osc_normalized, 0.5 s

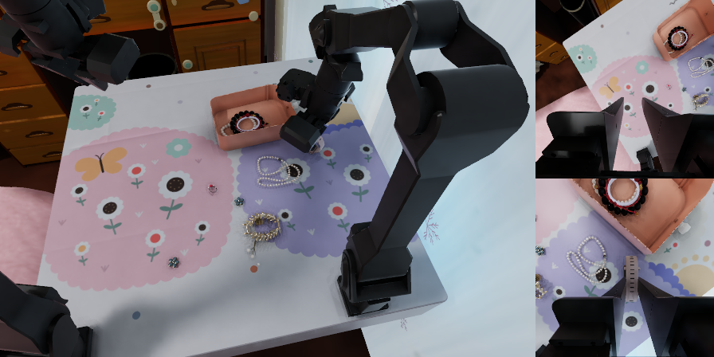R 313 -220 65, 14 15 -98, 71 -70 0, 13. L 333 133 233, 20 -6 -98, -49 -87 -5, 26. Camera -112 -52 563, 55 -11 -83, -19 -98 0

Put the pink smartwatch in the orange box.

[0.282, 0.143, 0.488, 0.010, -0.002, -0.377, 1.00, 0.000, 0.000, 0.000, 0.000, 0.000, 0.000, 0.36]
